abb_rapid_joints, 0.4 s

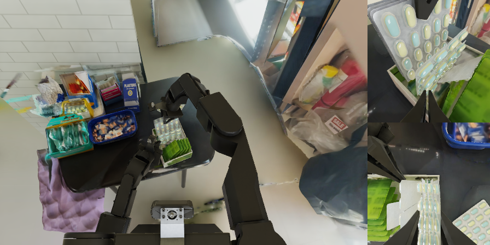R joints -79 -5 90 -20 -46 83 25, 526 49 139, -23 36 -90, 93 35 -10, 24. L joints 3 -6 -14 100 9 -13 -40, 447 75 70, 78 -42 -46, -47 -88 0, 3. Camera 6 -12 1155, 45 -2 -89, 0 -100 2
T_ROB_R: MoveAbsJ [-78.9,-5.3,89.8,-20.0,-45.8,83.2,25.3], vmax, fine, tool0;
T_ROB_R: g_MoveTo 23.6;
T_ROB_L: MoveAbsJ [3.1,-5.8,-13.9,100.3,9.4,-13.1,-39.8], vmax, fine, tool0;
T_ROB_L: g_MoveTo 2.6;

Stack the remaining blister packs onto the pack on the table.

T_ROB_R: MoveAbsJ [-84.8,-4.0,96.7,-18.8,-68.6,83.4,35.4], vmax, fine, tool0;
T_ROB_R: g_MoveTo 19.4;
T_ROB_L: MoveAbsJ [3.3,-6.0,-13.9,100.0,9.7,-13.4,-41.1], vmax, fine, tool0;
T_ROB_L: g_MoveTo 2.8;
